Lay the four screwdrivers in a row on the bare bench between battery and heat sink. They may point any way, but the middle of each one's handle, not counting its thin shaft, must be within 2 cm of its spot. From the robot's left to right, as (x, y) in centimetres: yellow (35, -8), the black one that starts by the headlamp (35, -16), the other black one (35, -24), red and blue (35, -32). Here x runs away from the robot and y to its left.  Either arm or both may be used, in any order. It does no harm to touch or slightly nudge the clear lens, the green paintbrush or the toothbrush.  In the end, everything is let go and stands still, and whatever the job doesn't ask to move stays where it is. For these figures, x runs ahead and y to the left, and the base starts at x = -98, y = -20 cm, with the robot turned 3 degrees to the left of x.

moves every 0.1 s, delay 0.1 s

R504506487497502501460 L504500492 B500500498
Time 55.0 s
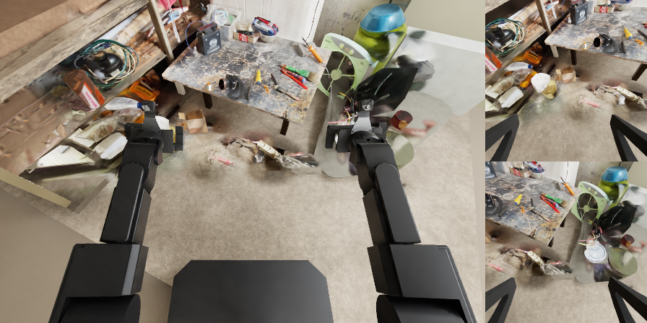C561 R574628350510550586599487496099e577608231 L437628351492551586599514501099e430608232

R508512473494504503460 L506499484
R506510476495503503460 L507499484
R508512473495503503478 L511500482
R508510471495504503495 L514498481
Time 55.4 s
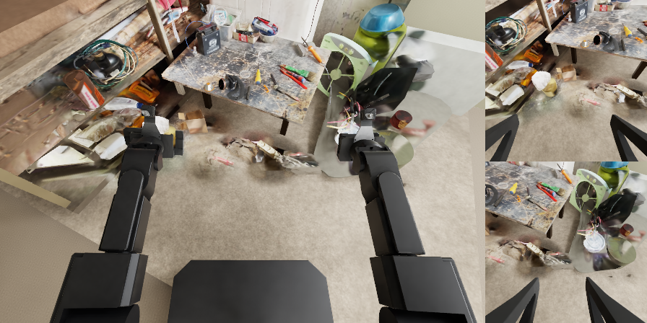C561 R575632343512556582599489494047e577608226 L437628347491551586599514502099e430608228

R511512464493506504500 L516497476
R507511473495504503500 L513500482
R507507477496503503500 L512498483
R507508473495504504500 L512495481
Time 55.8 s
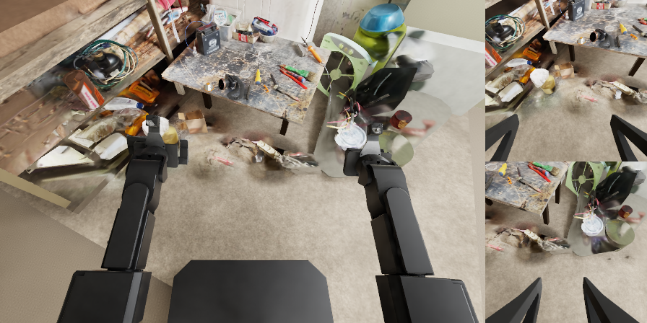C561 R579637333514564575599491489044e577608218 L441628340491551586599514502099e432609222

R511513464493505504500 L516498474
R507513472495504503500 L513500481
R506509475496504502500 L512498482
R506509472494504503500 L512495480
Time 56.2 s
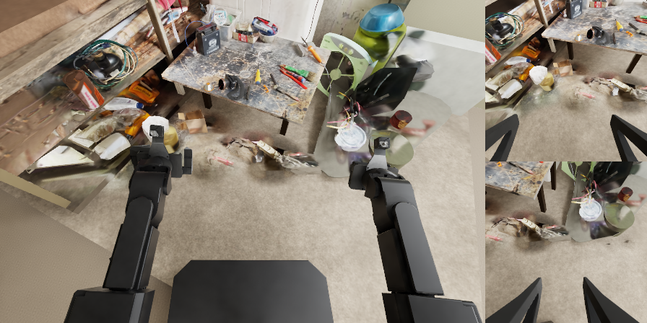C561 R582641323515571569599494485044e577607211 L444629333491551585599514502099e434609215

R508513464493505504500 L517497474
R506512472495504503500 L513499482
R506510474495504503500 L512497483
R506509473494505504500 L511495481
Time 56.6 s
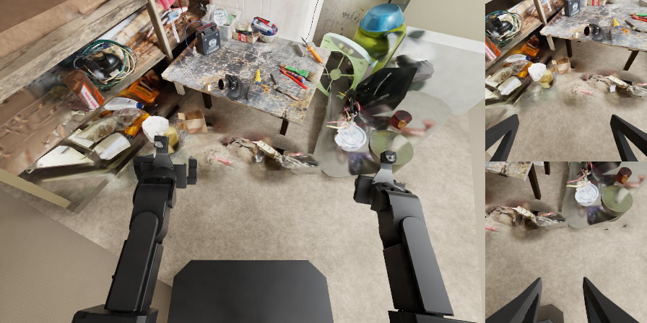C561 R585646312516577562598495480044e576606204 L448629325491551585599515502099e437609208

R509513464493506504500 L516498473
R506511473495504503500 L512499481
R505510474495503503500 L511496483
R506510472495504504500 L511495481
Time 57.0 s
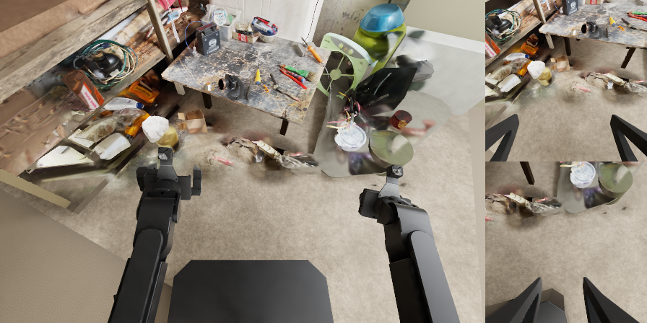C561 R588651302516582554597497475044e576605198 L452629318491551585599515502099e439608201

R510514463493505504500 L516497474
R507512471494504503500 L513499481
R508509475495504502500 L511497483e499495485
R508511472494505503500 L511495481e499494483
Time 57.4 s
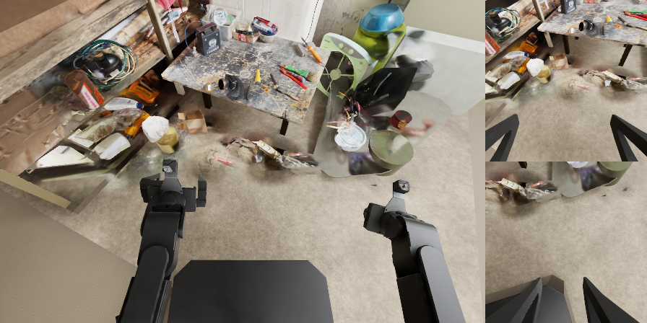C561 R590655292515587547596499471044e576603192 L455629311491551585599514502099e441606194

R511515462492506503500 L515498473
R507512470494504502500 L508499481
R507512473494504503500 L508497483
R508514471493505504500 L511495482
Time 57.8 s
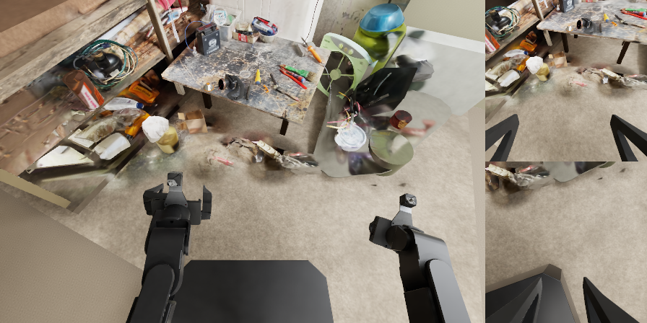C561 R593659282514591539594500466044e576601187 L459629303491551585599515502099e441604188

R512518460491506503500 L516498473e502490478
R508515468493504502500 L512499481e497493486
R508514470493504503500 L511497484
R509514469493505504500 L507495482
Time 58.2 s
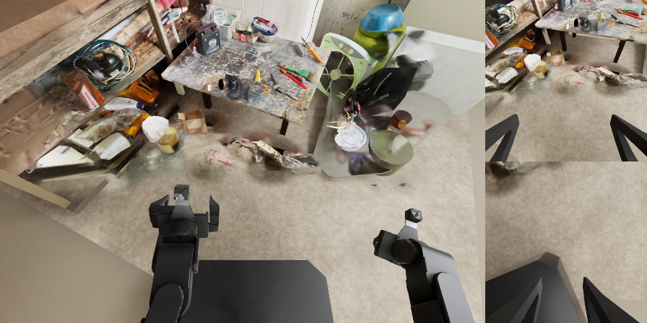C561 R595664272512595530592501461044e576599183 L464629296491551585599513502099e443601182

R512518460491506503500 L511498473
R509515468492504502500 L509499481
R508517474493503502500 L509497487e497495492
R509517479494504502500 L507495490e495496494
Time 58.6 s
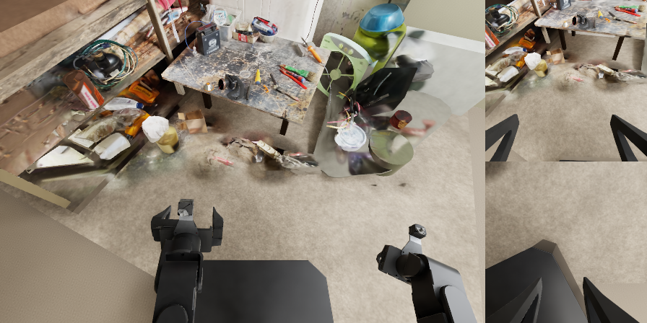C561 R597669262509597521590501456044e576598180 L466629289491551585599514502099e443598176

R510519477493504502500 L509496487
R508516480495503502500 L503499487
R507511485496503502500 L502498491
R506511489497502501500 L503497491
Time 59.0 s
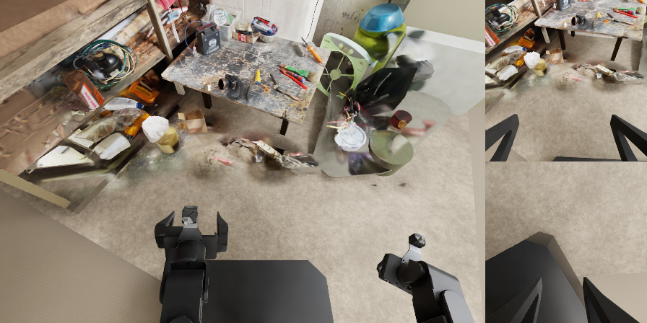C561 R599675256507599514588500452044e576597180 L469628285491551585599513502099e443597174

R505511494 L504497489e493495494
R503511497 L504498488e492495494
R502509499 L505498491
R502508502 L501498491
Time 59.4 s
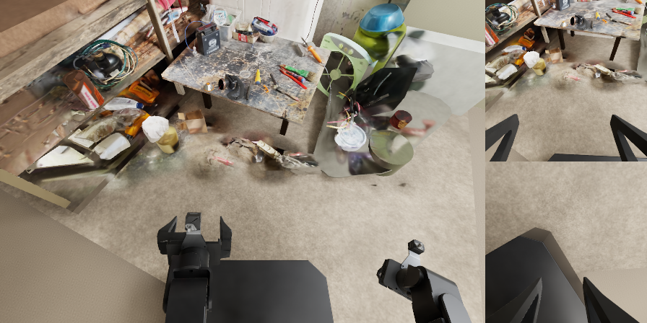C561 R600679252506599511587500451044e576597180 L471628282491551586599513503099e443596173

R502507503 L502498491
R502507503 L503498491
R502505503 L502497494
R501503503 L501497496e493498499
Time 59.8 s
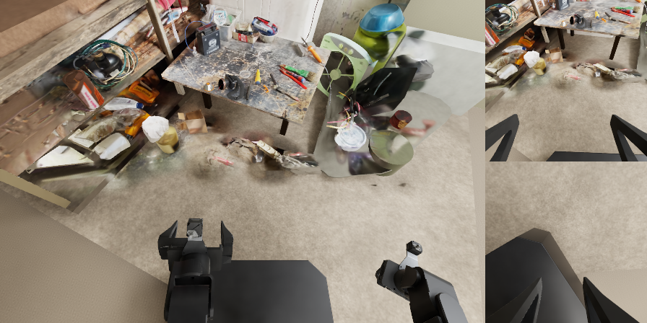C561 R600682252507599511587500451044e576598181 L472628280491551586599514502099e443595171

R502500504 L499497498e493499501
R501500504 L500497499
R501500504 L498497500
R501500504 L498497500
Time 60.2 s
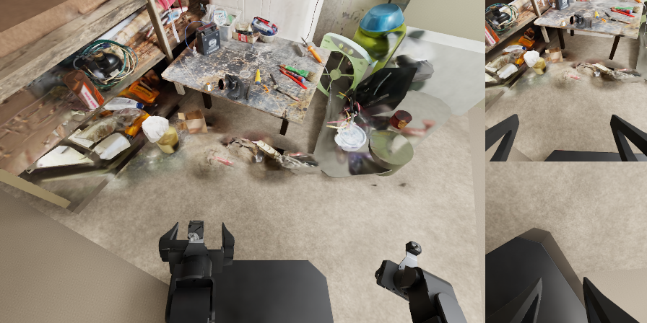C561 R600682252506599510587500451044e577598181 L472628279491551586599513502099e442594171

R501499503 L498498500
hold
hold
hold
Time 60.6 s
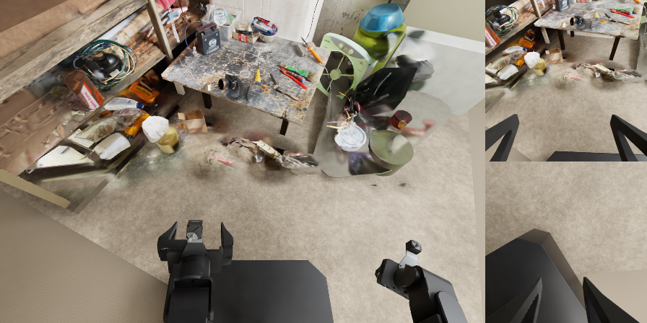C561 R600682253507599511587500451044e577598182 L472628279491550586599514502099e441594171

B505500502
B510499505
B515499507
B519499507
B521498508
B521498508
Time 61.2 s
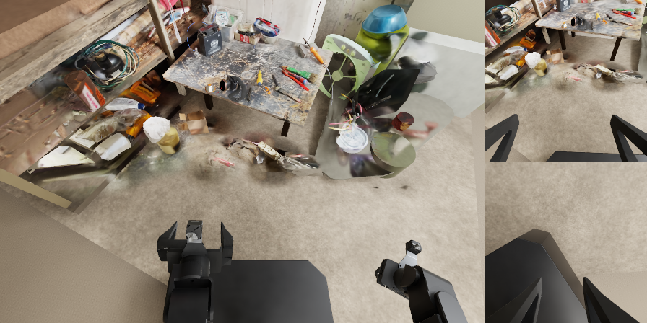C561 R602682255506599511588500452044e580598183 L473628280490550586599514503099e444595171

B521498508
B521498507
B521497507
B521497507
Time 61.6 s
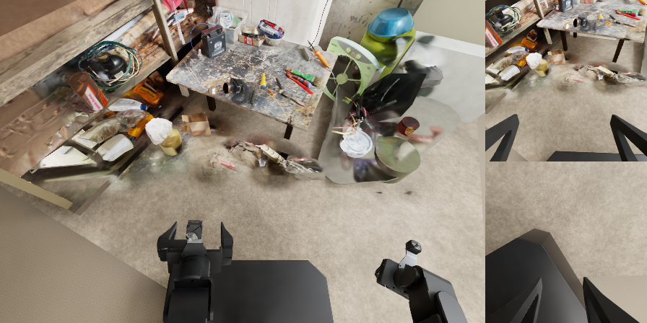C561 R604682255507599511587500451044e581598183 L475627281491550586599514502099e445594173

B521497508
B521497508
B521497508
B521497508
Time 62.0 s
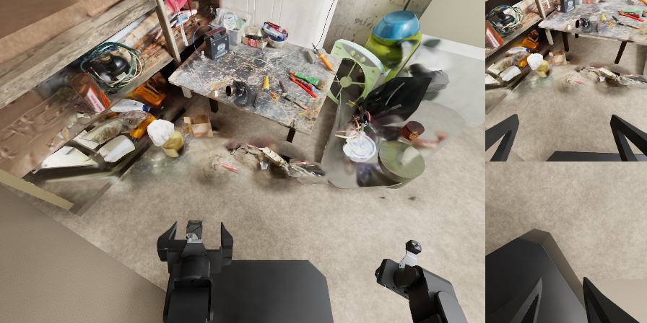C561 R603680252507599511587500451044e580596180 L474626278491550586599514502099e445592169

B521497508
B521497508
B521498508
B521498508
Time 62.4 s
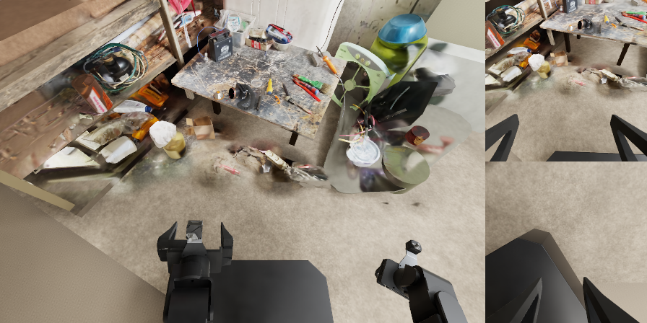C561 R604684256507599511587500451044e581600184 L476629282491550586599514502099e445596173

B521498508
B521497508
B521497508
B521497508
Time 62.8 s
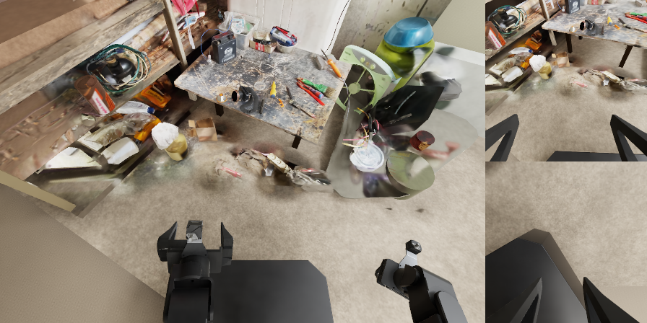C561 R603682254507599511587500450044e578598183 L474628282492550586599514501099e443594173

B521497508
B521497508
B521498508
B521498508
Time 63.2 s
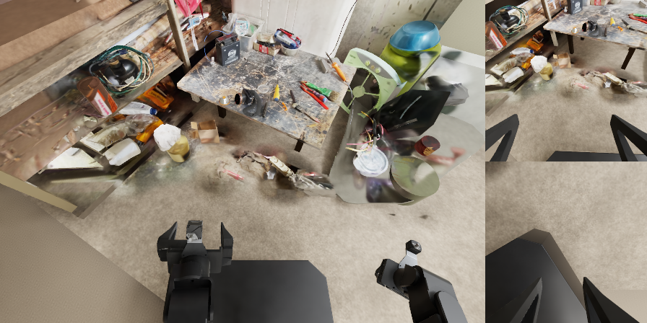C561 R604682259506599511588500452044e581598187 L475628284490550586599514503099e446595175

B521498508
B521498508
B521498508
B521498507
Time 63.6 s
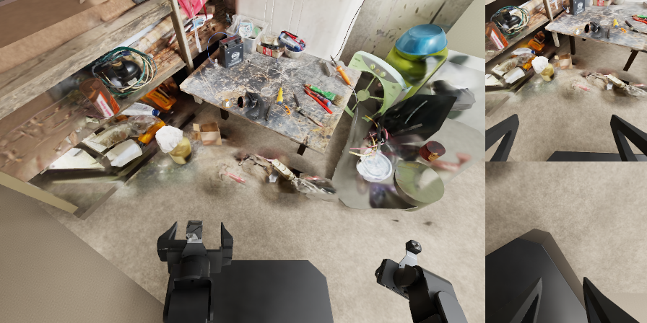C560 R604680257507599511587500451044e581597186 L475626283491550586599514502099e445593175

B521498507
B521498508
B521498508
B521498508
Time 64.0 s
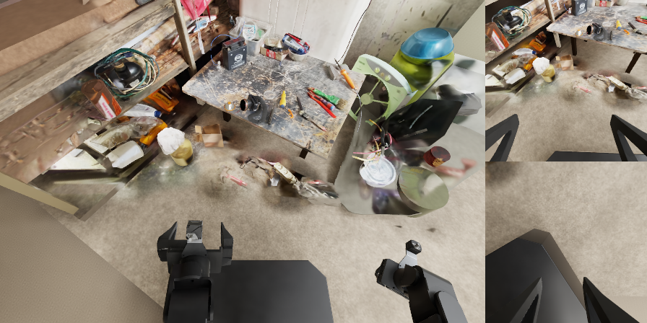C561 R603682255507599511587500451044e579598183 L474627281491550586599514502099e444594173

B521499508
B521499508
B521499508
B521499508
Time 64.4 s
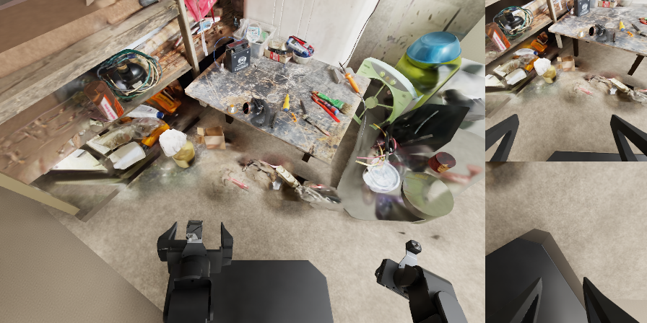C560 R604682257506599511588500452044e581598185 L475627282490550586599514503099e445594173

B521499508
B521500508
B521500508
B521500508
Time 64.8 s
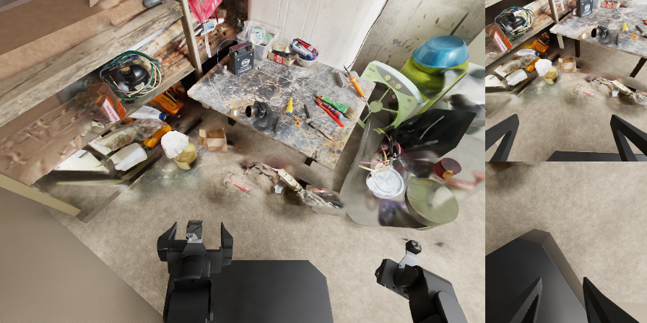C560 R599680256506599511587500451044e576597185 L471626282491550586599514502099e441593173

B521500507
B521499507
B521499508
B521499508
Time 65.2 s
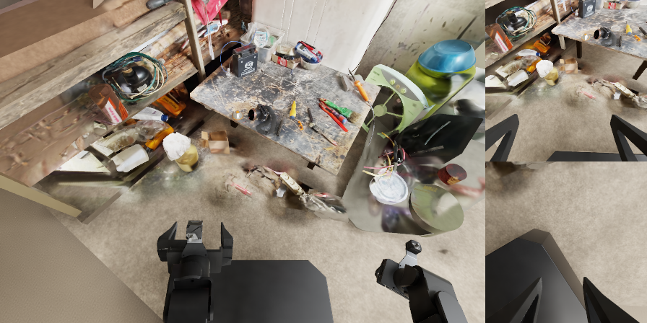C561 R605682255506599511587500451044e582598183 L476627280491550586599514503099e446594172

B521500508
B522500508
B522500508
B522500508
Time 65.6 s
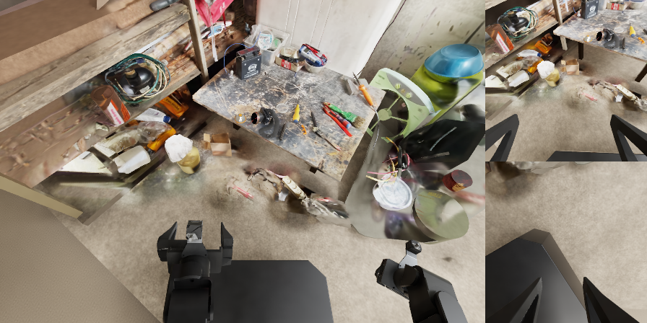C560 R604681255506599511588500452044e582597183 L475626280490550586599514503099e446593171

B522499508
B521499508
B521499508
B521500508
